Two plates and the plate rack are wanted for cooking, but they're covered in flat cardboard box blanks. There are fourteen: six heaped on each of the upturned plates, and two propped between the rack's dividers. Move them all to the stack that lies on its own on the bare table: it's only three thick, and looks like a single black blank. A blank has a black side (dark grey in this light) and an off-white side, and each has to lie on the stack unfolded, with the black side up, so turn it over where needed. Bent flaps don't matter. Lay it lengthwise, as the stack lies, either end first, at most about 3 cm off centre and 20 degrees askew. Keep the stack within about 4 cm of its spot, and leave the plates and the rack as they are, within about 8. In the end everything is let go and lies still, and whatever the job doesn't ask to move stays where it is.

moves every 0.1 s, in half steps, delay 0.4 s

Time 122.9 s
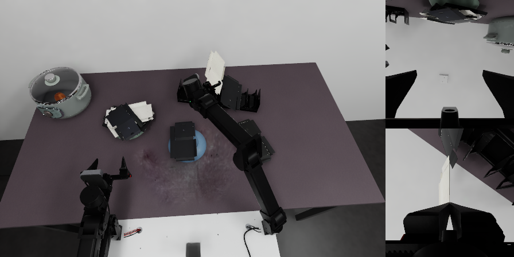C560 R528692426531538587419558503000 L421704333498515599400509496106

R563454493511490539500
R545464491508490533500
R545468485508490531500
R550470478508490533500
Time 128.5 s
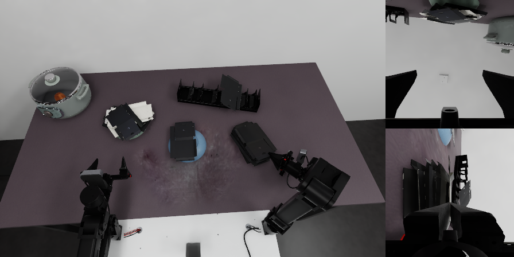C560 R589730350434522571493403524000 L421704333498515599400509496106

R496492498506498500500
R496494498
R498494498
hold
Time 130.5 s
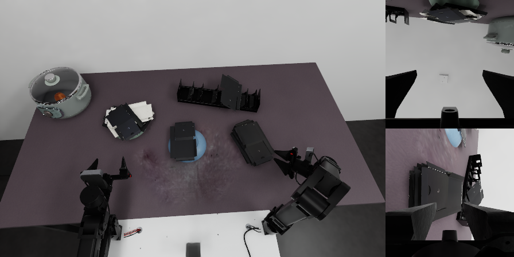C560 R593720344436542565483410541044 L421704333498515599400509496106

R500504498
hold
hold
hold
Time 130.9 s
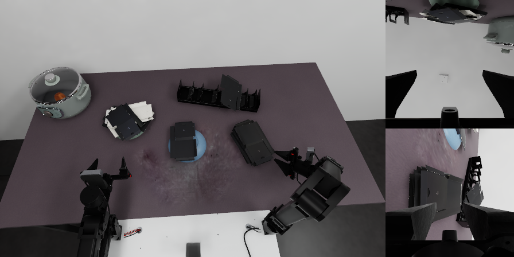C560 R592721343436543564483411542044 L421704333498515599400509496106

hold
R491502513503496486509
R480502527508492471509
R479500537515492461511
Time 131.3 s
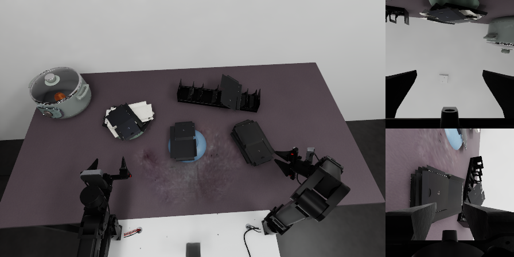C560 R592721343436543563482411543044 L421704333498515599400509496106

R483498541517496461507
R485496543517496461505
R485494545517496459500
R485494545519496459500
R483494545519496459500
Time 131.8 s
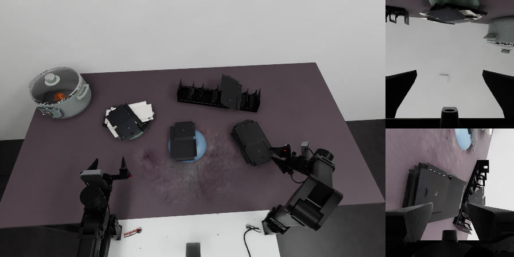C560 R587721349443553563459415534058 L421704333498515599400509496106

R484492547521496459500
R484490547521496459500
R484490547521496459500
R484492547523496458500
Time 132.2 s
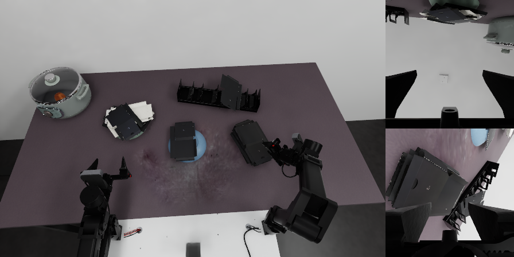C560 R583721355452559565440424524059 L421704333498515599400509496106

R484490549523496458500
R484490549523494458500
R484492549523494458500
R484488551525494458500
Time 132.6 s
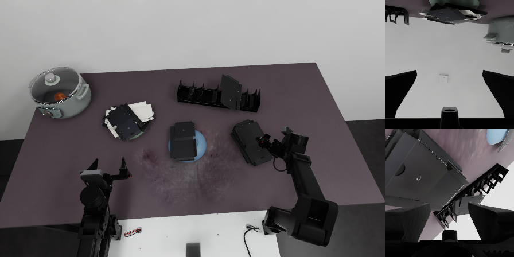C560 R578721363464562570421440513059 L421704333498515599400509496106

R482486551525494458500
R482486551525494458500
R482488549525494458500
R482488549525494458500
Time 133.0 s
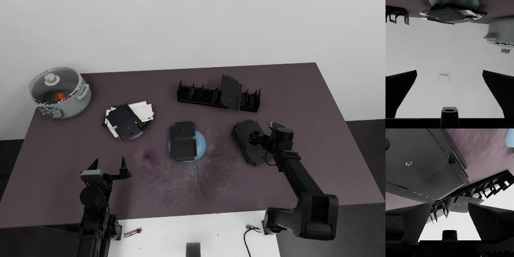C560 R574722370476562575408461503059 L421704333498515599400509496106

R482488549525494460500
R480488551525494460500
R480488549525494460500
R478488549525494460500
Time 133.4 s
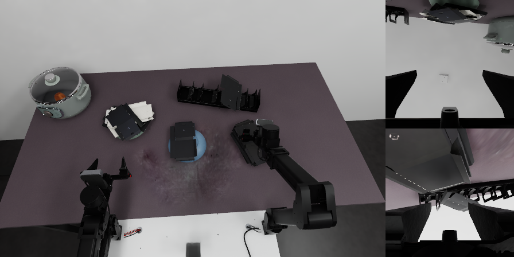C560 R569722378487558580401486493059 L421704333498515599400509496106

R478490549523494460500
R476490548523494460500
R476492546523494460500
R476492546525494460500
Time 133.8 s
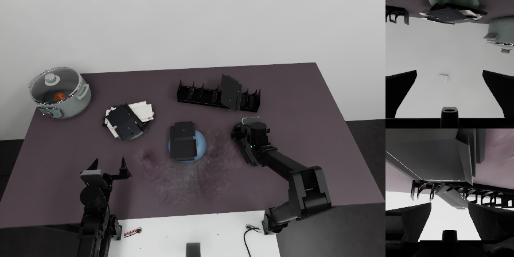C560 R565723386495550586402513487059 L421704333498515599400509496106

R479494545525494460500
R477494544525492460500
R477494544523492462500
R475496542523494462500
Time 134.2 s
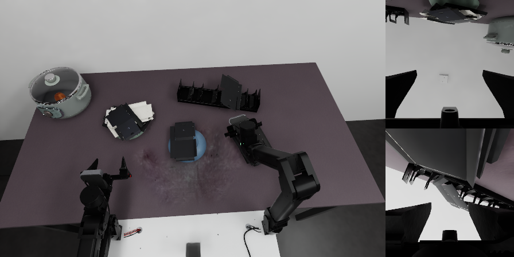C560 R560725394502541591409540484059 L421704333498515599400509496106

R486494527516498475500
R488494523516498479500
R484494525516496479500
R486500525516496477500
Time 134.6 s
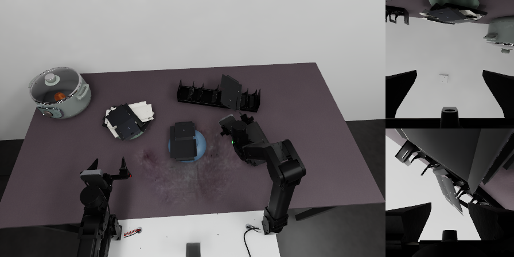C560 R555726402505529596424563485059 L421704333498515599400509496106

R493496516511498487500
R493494512511500489500
R491496511511500489500
R491500511509498489500
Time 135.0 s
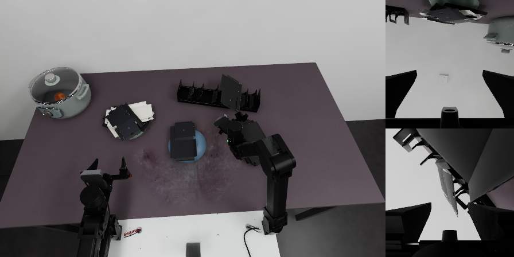C560 R553728407506522597435575487059 L421704333498515599400509496106

R493500512509498489500
R491498513509498489500
R491500511509498491500
R495498508508500495500
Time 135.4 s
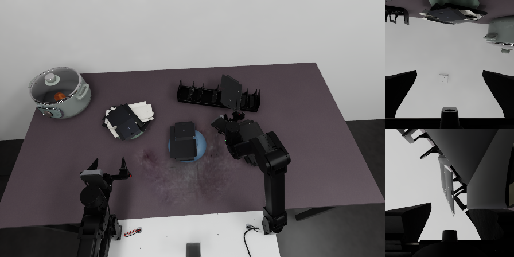C560 R551728409506518598442580489059 L421704333498515599400509496106

R500496502
R502494500
R500494500
R500496500
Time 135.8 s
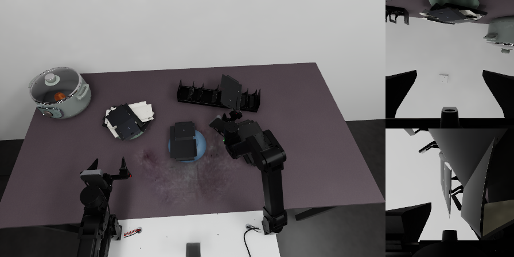C560 R550729411506514599448585491059 L421704333498515599400509496106

R502496500
hold
hold
hold
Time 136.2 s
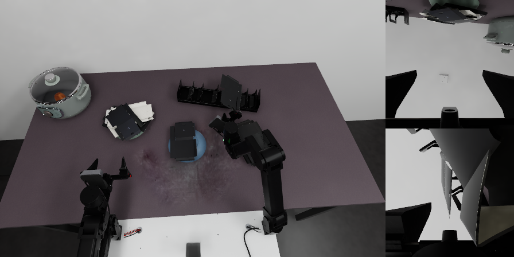C560 R550729411506513599448585492059 L421704333498515599400509496106

hold
R503500516
R505500535
R505500546
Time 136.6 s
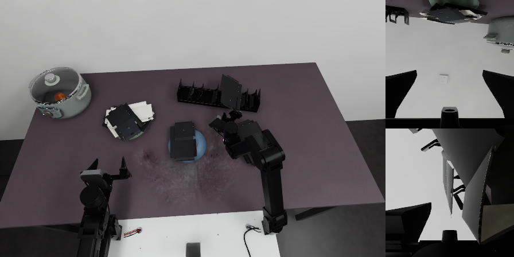C560 R550728411506512599447585493059 L421704333498515599400509496106

R508502549
R504504528
R499506510
R498502500496496500481
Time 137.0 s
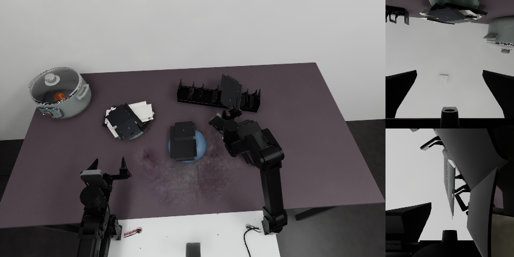C560 R550727416507511599447585495059 L421704333498515599400509496106

R498498498494496500481
R500494498494496502469
R502490496494496502479
R502492496494496502469
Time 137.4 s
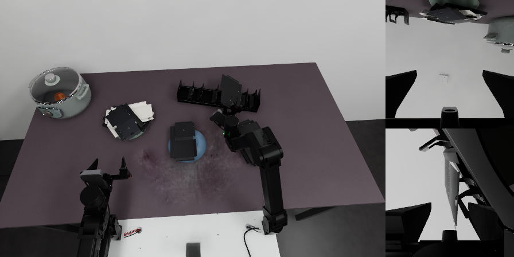C560 R551728420507512599447585494052 L421704333498515599400509496106

R502494496494496502478
R502494498498496502492
hold
R496478500
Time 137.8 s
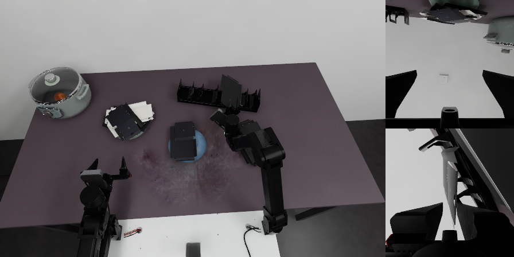C560 R551727419505516599447584489009 L421704333498515599400509496106

R496456502
R496442502
R496436502
R498438500
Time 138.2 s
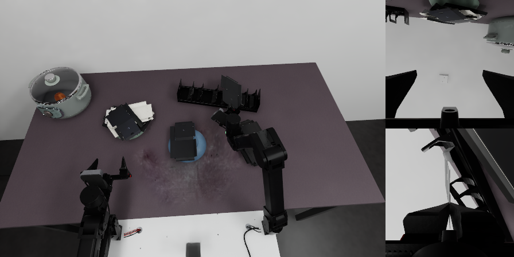C560 R552726419505516599446584489001 L421704333498515599400509496106

R498438498
R498460498
R496482500
R496496500
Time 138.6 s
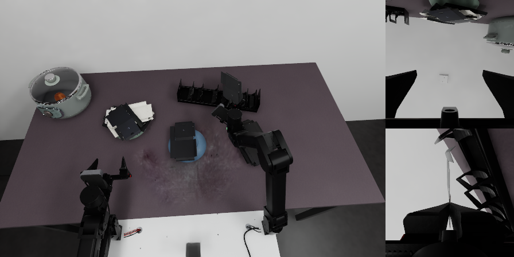C560 R552716419504517599446584488000 L421704333498515599400509496106

R496496500
R498494500
R498494502
R496494502
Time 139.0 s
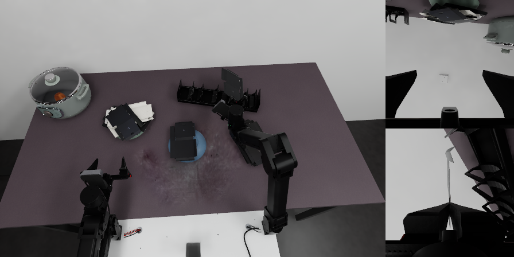C560 R552711419504517598446584488000 L421704333498515599400509496106

R498494500
R500496500
hold
hold
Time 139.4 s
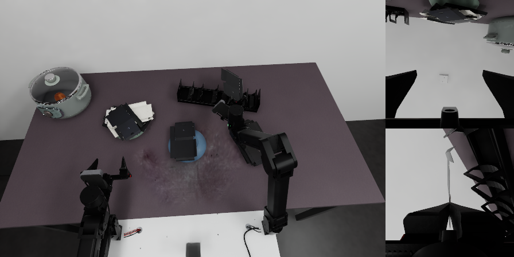C560 R552711419504517598446583488000 L421704333498515599400509496106

hold
R512488475498494494500
R522476449499488486500
R531466438501486482500
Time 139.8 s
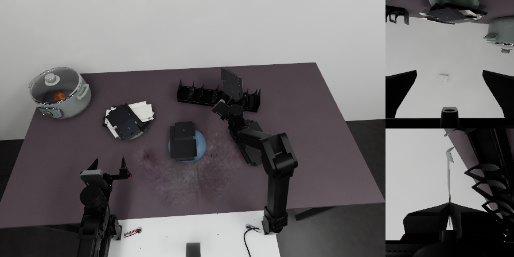C560 R552711419503517599446583488000 L421704333498515599400509496106

R521480459501490488500
R519492457501488486500
R524500442499486484500
R533494432501484482500
R521490455503488486500
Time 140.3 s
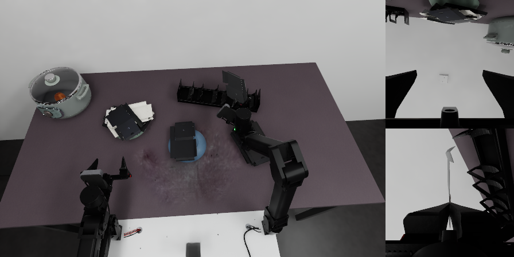C560 R556705410497517599453587484000 L421704333498515599400509496106

R519496455501488486500
R524502442499484484500
R531500430501484482500
R520502451501488486500
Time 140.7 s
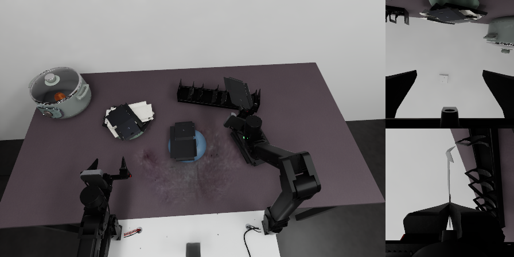C560 R561704399490518598462590480000 L421704333498515599400509496106

R518504453499486484500
R524506442499484482500
R531508430500484480500
R518508451499488486500
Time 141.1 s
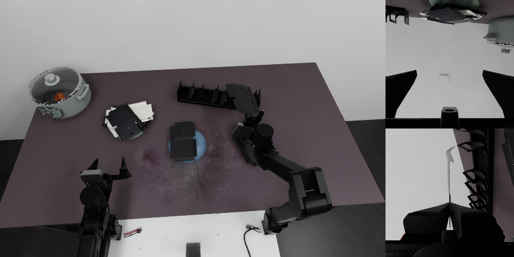C560 R565703388483518597472593478000 L421704333498515599400509496106

R518510451497486486500
R525514440497484484500
R529516428497482482500
R516514449497486486500
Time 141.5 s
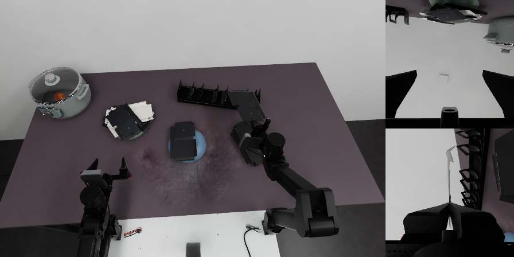C560 R570703377477519595482596477000 L421704333498515599400509496106

R514518449497486486500
R521524439497484484500
R525526430497482482500
R514522449497484488500
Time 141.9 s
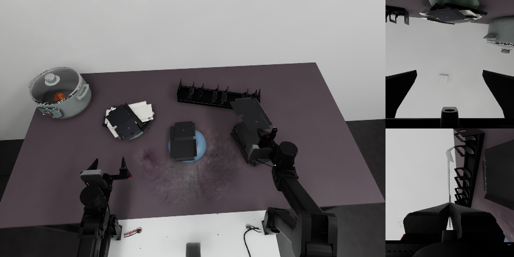C560 R575704367470522593493597475000 L421704333498515599400509496106

R507540458497486490500
R511556459499488490500
R513556461499490492500
R506548474502492494500
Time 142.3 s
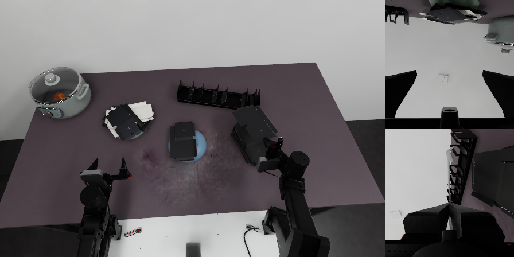C560 R580706356465524590504597475000 L421704333498515599400509496106

R499544486502494496500
R499538490
R501526492
R498522494
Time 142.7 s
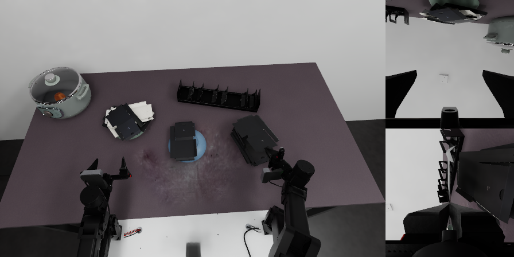C560 R583716350462527588508596474000 L421704333498515599400509496106

R498520496
R498518496
R500516494
R500516494
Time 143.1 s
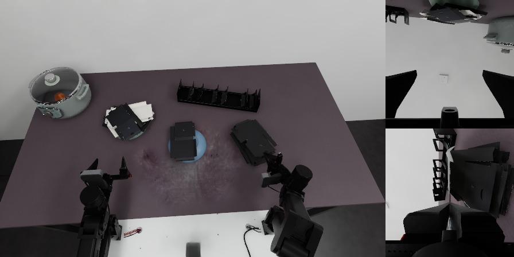C560 R583723348461527588509596474000 L421704333498515599400509496106

R498518494
R498518494
R500512496
R500506496
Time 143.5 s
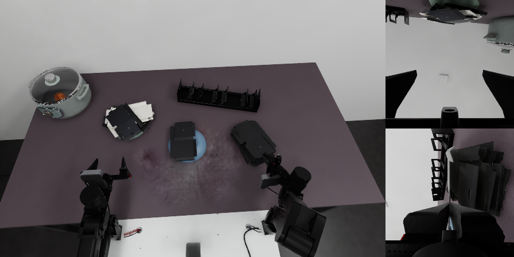C560 R583725348461526588510596475000 L421704333498515599400509496106

R498506496
R498506496
R498506496
R498506496
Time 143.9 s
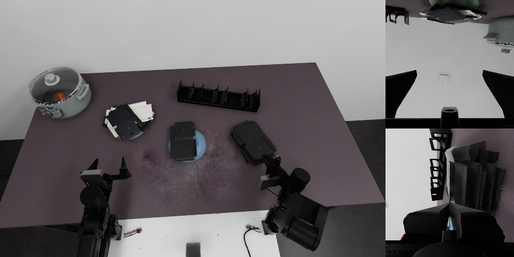C560 R583727348460526588510596476000 L421704333498515599400509496106

R500504498
R500504498
hold
hold
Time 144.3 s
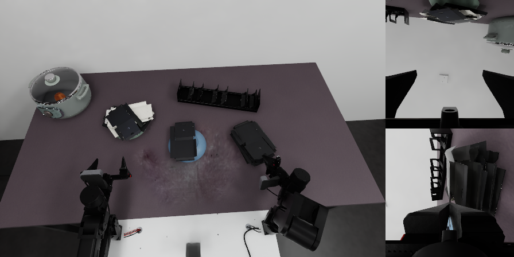C560 R583727347460526588510596476000 L421704333498515599400509496106

hold
hold
hold
hold
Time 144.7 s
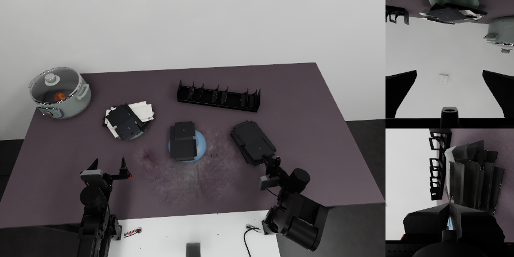C560 R583727347460527588510596475000 L421704333498515599400509496106

R502502502494500498522
R504504504486502495522
R502502502481502493537
R498502496479500490524
R506504476479498492512
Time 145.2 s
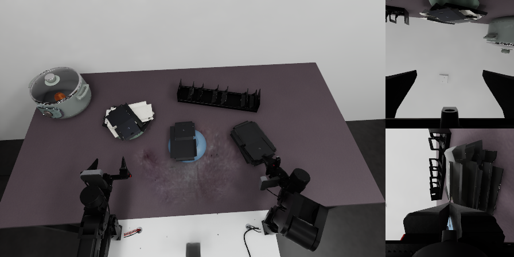C560 R583728347460528588510596474007 L421704333498515599400509496106

R515504465481500493500
R508502471488498497500
R502470476494496500500
R502438476498496500500
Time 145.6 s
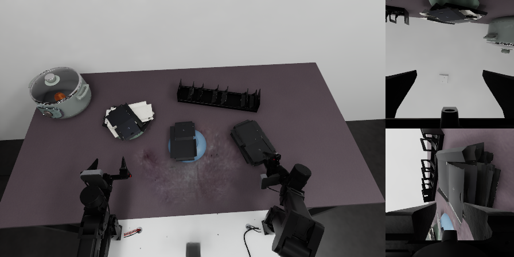C560 R584727346464540584515592463044 L421704333498515599400509496106

R497452484
R491486489496496502500
R494498498
R498494502
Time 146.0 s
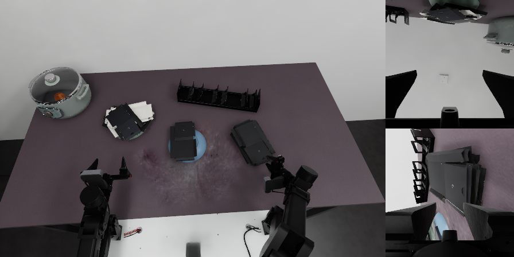C560 R587721341465545582518589458044 L421704333498515599400509496106

R500494502
R500494502
R500494502
hold
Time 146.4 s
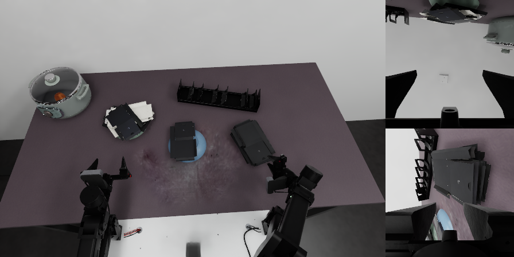C560 R586721340464547581517588456044 L421704333498515599400509496106

hold
hold
hold
R506470494 L516504507492508493500
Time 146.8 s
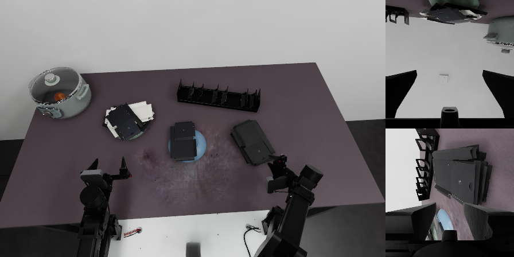C560 R586720340464546581518589457044 L421704333498515599400509496106

R511442489500500496500 L533506517485516487500
R507440486 L537504517487518485500
R511462489499504486500 L543502521485522483491
R519474493500510474500 L548506524482524479491
R530478500505516466500 L556506526478526476491
R534482503507518464500 L556508526476526476495
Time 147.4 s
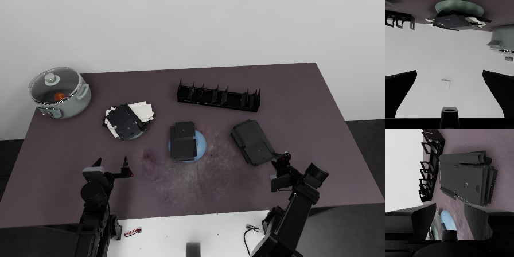C560 R588711339466547582520588458044 L425706335505523597401514502106

R536482507509520467500 L556512524476524476493
R539480509511522467500 L556514524476524474494
R540474507512524469500 L556516524474522474493
R540466505514524471500 L556516524474522474495
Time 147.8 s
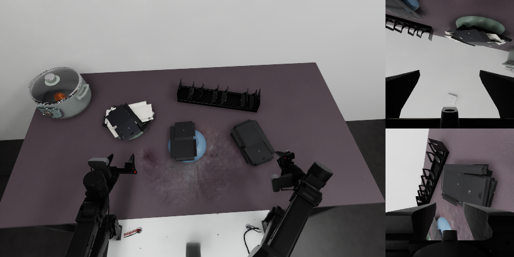C560 R592706339482549585534584459044 L435708340524536590405528514094

R540460503518524473500 L557520520474520476493
R540456501520526473500 L557524520472520476495
R536450499524526476500 L555526518472520476493
R536446495526528478500 L555528518470518476495
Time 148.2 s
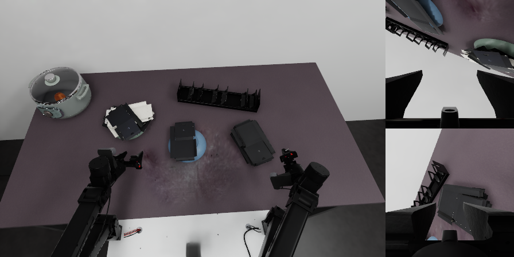C560 R598701340503544590546579460044 L445713344543547578413546520086

R535442491528528480500 L553530514470518476493
R533438486527528482500 L553532514470516476495
R530436480529528484500 L551536510468516478493
R528436476531528486500 L551538510468516478495
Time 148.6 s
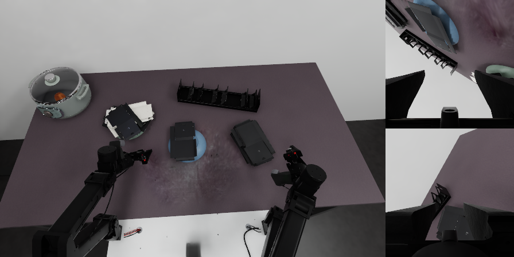C560 R604693339523530593553576462044 L455719347559553561424562518077

R519458483523518492500 L546536505469514480493
R513480493512508497500 L538532501473512482495
R506494498 L532526500479508484500
R502496500 L520514501489506491500
